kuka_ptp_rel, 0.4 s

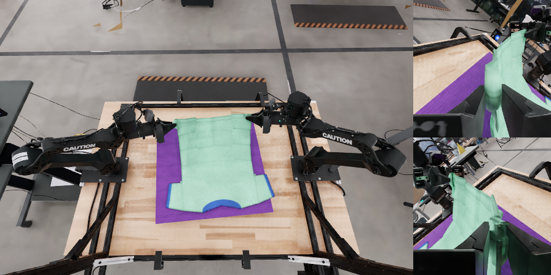R joints -47 60 24 20 -36 24, 171 -170 213, 19 95 -23, 79 -29 -55, 12. L joints 30 55 20 21 9 -32, 141 154 208, 34 -91 -24, -73 -42 55, 12. Camera -253 8 928, 42 0 -91, -1 -100 -1

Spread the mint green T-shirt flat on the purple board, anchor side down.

R: PTP_REL {A1 -0.17, A2 3.44, A3 1.22, A4 -1.90, A5 2.15, A6 1.81}
R: GRIP(0.0)
L: PTP_REL {A1 1.43, A2 3.43, A3 0.55, A4 -0.42, A5 -0.24, A6 -3.34}
L: GRIP(0.0)
